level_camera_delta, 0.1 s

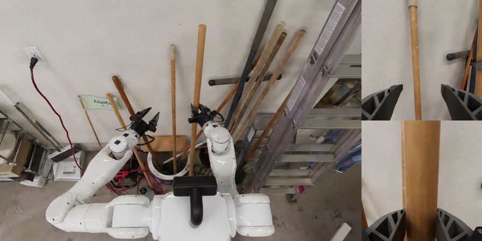R 74 921 661, -41 17 90, 91 8 40, 25. L -135 915 619, 53 10 84, 85 -7 -53, 52. Camera 1937, 0 85 53, 100 0 0

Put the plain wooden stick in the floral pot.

R465471508506482502475 L491459496502506500501
